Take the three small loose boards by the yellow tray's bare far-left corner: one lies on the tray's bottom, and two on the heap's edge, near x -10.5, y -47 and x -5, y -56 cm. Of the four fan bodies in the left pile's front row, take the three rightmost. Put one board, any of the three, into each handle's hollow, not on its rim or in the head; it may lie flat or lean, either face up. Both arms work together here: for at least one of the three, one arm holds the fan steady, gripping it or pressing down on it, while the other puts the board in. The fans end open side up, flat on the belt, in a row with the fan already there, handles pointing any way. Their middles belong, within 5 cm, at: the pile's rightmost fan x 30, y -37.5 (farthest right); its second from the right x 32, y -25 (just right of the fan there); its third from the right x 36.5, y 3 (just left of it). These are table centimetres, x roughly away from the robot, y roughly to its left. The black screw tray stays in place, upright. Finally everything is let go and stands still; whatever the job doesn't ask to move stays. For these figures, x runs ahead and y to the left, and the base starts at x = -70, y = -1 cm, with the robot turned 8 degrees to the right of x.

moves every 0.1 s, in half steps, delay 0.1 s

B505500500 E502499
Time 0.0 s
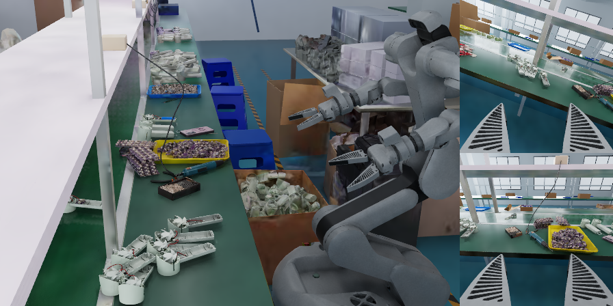C520 R566655772407534486485499599118e730617775 L586658642408537485473471592119e744615683 E500533

B510500500
B515500500
B519501499
B521501499
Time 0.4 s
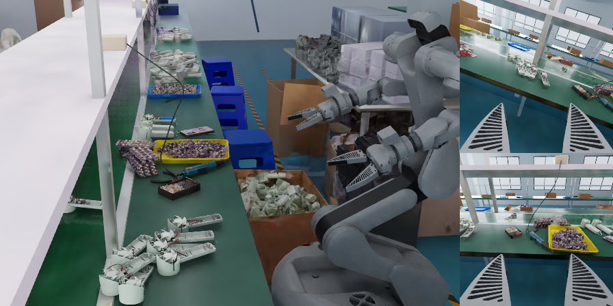C520 R565655772407534486485499599118e729617775 L584658642408537485473471592119e743615683 E500533

B522501499
B522501499
B523501499
B523501499
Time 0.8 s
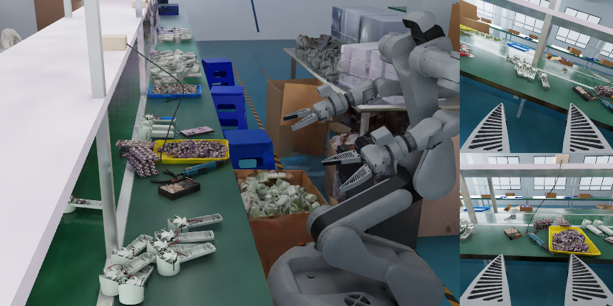C520 R560655771407534486485499599118e724617774 L579658641408537485473471592119e738615682 E500533

B523501499
B523501499
B522501499
B522501499
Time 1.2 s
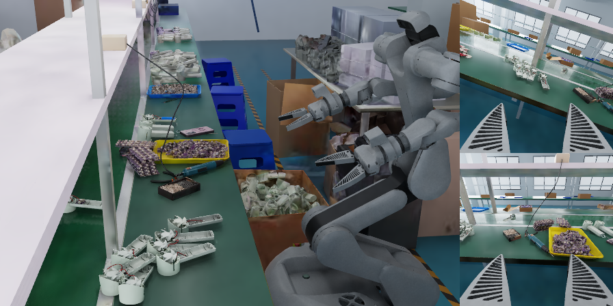C520 R555655771407534486485499599118e719617773 L574658640408537485473471592119e733615681 E500533

B522502499
B522502499
B522502499
B522502499
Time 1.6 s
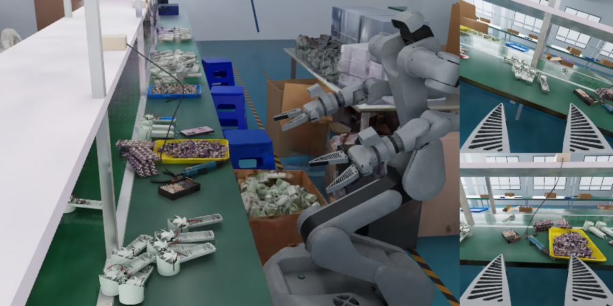C520 R550655770407534486485499599118e715617773 L569658640408537485473471592119e728615680 E500533

B523502499
B523502499
B523502499
B523502498
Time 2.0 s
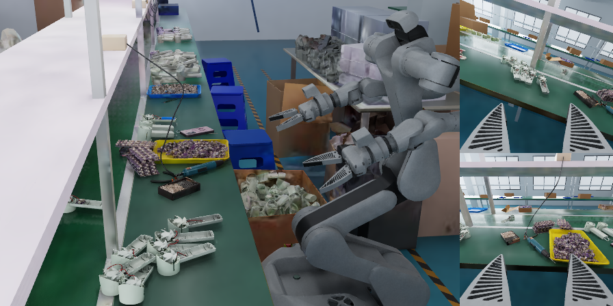C520 R545655770407534486485499599118e710617772 L564658639408537485474471592119e723615680 E500533

B522502498
B522502499
B522502499
B522502499
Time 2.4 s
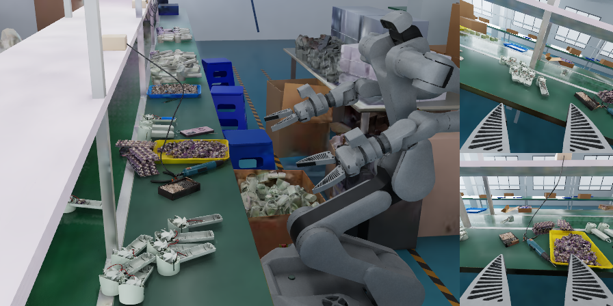C520 R540655769407534487485499599118e705617771 L559658639408537485474471592119e718615679 E500533

B522502499
B522502499
B523502499
B523502499
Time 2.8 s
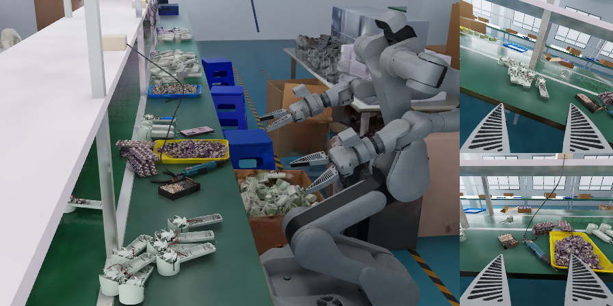C520 R535655768407534487486499599118e700617770 L554658638408537485474471592119e713615678 E500533

B523503499
B523503499
B522503499
B522502498
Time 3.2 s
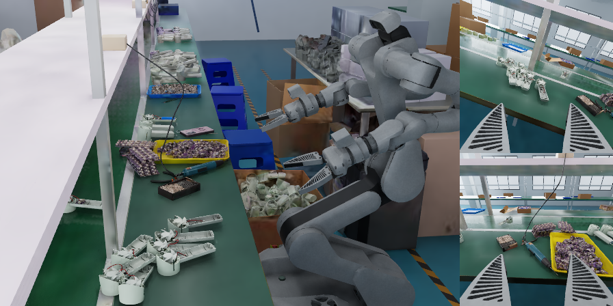C520 R530655768407534487486499599118e695617769 L548658637408537486474471592119e708615677 E500533

B522502498
B522502499
B522502499
B523502499
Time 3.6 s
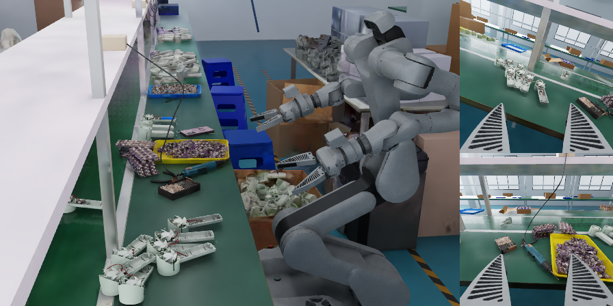C520 R526655767407534487486499599118e691617768 L544658637408537486474471592119e703615676 E500533

B523502499
B523502499
B523502499
B522502499
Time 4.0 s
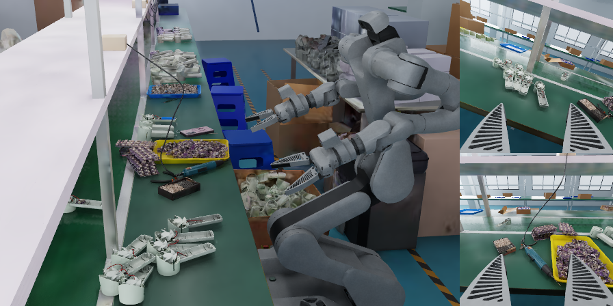C520 R520655767407534487486499599118e685617767 L538658636408537486474471592119e698615675 E500533

B522502499
B522502499
B522502499
B522502499
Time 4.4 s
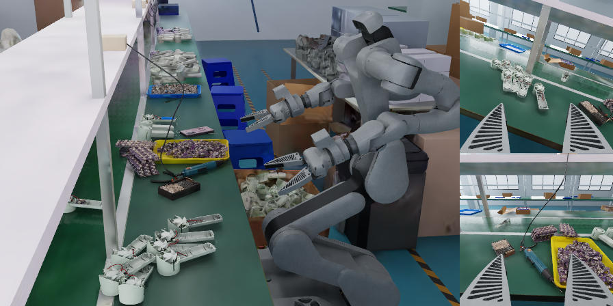C520 R516655766407534487486499599118e680617766 L533658635408537486475471592119e692615674 E500533

B522502499
B522502499
B523502499
B523502499
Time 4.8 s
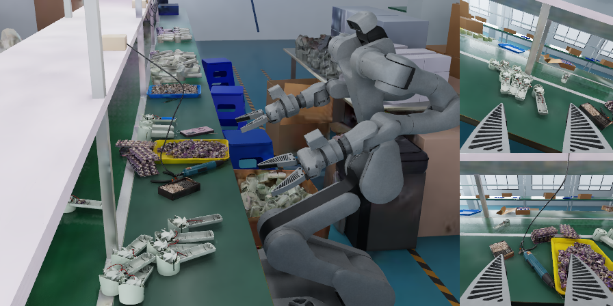C520 R511655766407534488487499599118e675617765 L528658635408537486475471592119e687615673 E500533

B523502499
B523502499
B522502498
B522502499
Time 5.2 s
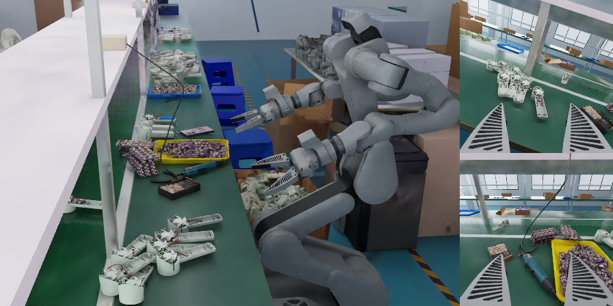C520 R506655765407534488487499599118e670617765 L523658634408537486475471592119e682615672 E500533

B522502499
B522502499
B522502499
B523502499
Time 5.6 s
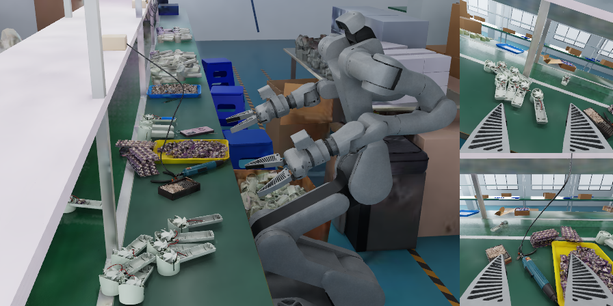C520 R501655764407534488487499599118e665617764 L517658634408537487475471592119e677615671 E500533

B523502499
B523502499
B523502498
B522502498
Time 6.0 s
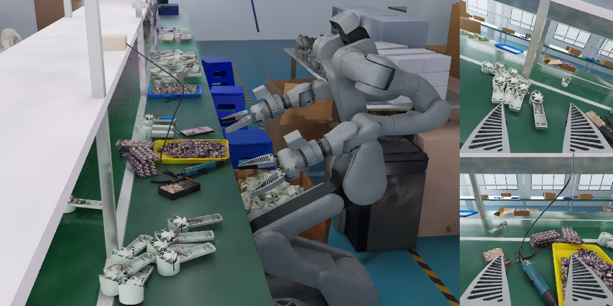C520 R496655764407534488487499599118e660617763 L512658633408537487475471592119e672615671 E500533

B522502499
B522502499
B522502499
B522502499
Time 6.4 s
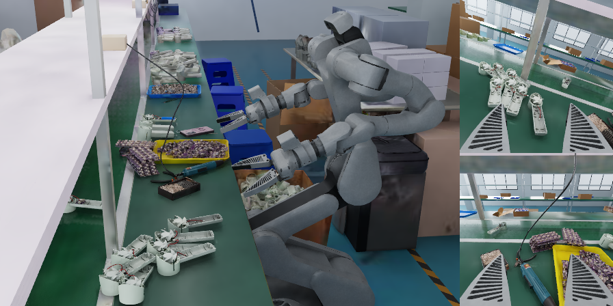C520 R492655763407534488487499599118e656617762 L508658633408537487475471593119e668615670 E500533

B522502499
B522502499
B522502499
B523502499
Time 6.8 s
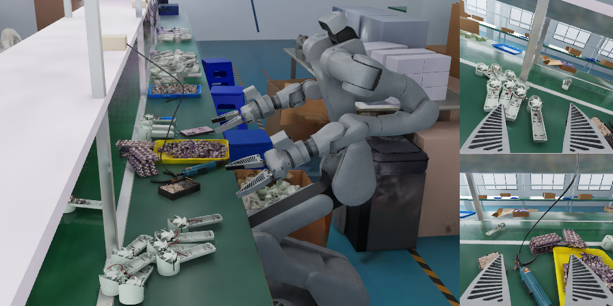C520 R486655763407534488487499599118e651617761 L502658632408537487476471593119e662615669 E500533

B523502499
B523502499
B523502498
B523502498
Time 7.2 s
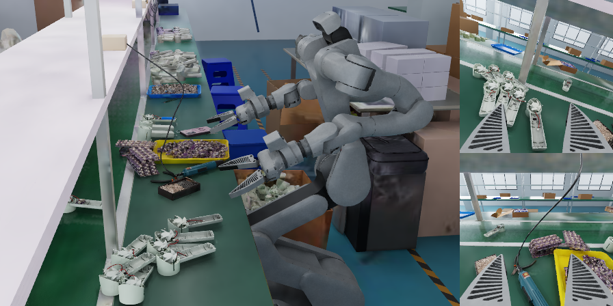C520 R481655762407534489488499599118e646617760 L497658631408537487476471593119e657615668 E500533

B522502499
B522502499
B522502499
B522502499
